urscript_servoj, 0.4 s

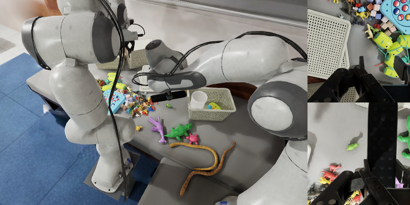R joints 34 19 24 -107 -24 118 -58, 379 164 189, 16 -20 -97, -80 -59 -1, 43. L joints 24 -4 -3 -120 -1 116 -15, 492 493 289, -1 -1 -100, -57 82 0, 51. Camera -200 5 859, 58 25 -77, 39 -92 0
servoj([0.5952, 0.3282, 0.4134, -1.8681, -0.4270, 2.0589, -1.0071]) # right
rq_move(130) # right
servoj([0.4182, -0.0740, -0.0576, -2.1005, -0.0226, 2.0312, -0.2581]) # left
rq_move(107) # left

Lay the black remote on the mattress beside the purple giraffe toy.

servoj([0.6292, 0.4923, 0.3919, -1.8271, -0.4965, 2.1474, -0.9347]) # right
rq_move(247) # right
rq_move(106) # left
